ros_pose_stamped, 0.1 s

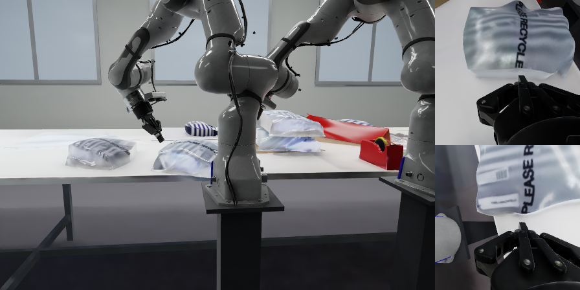R 295 252 92, -13 45 -89, 89 -34 -30, 0. L 428 546 92, -21 -52 -82, -93 36 2, 0. Camera -928 453 323, 98 -10 -19, -10 -99 0
right_pose: {position: {x: 0.2953, y: 0.2515, z: 0.0917}, orientation: {x: -0.816, y: -0.527, z: -0.068, w: 0.229}}
right_gripper: {position: 0.0000}
left_pose: {position: {x: 0.4285, y: 0.5463, z: 0.0916}, orientation: {x: 0.543, y: -0.785, z: 0.162, w: 0.249}}
left_gripper: {position: 0.0000}

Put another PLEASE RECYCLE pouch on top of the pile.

right_pose: {position: {x: 0.2963, y: 0.2554, z: 0.0441}, orientation: {x: -0.812, y: -0.531, z: -0.067, w: 0.232}}
left_pose: {position: {x: 0.4316, y: 0.5463, z: 0.0434}, orientation: {x: 0.537, y: -0.788, z: 0.169, w: 0.251}}
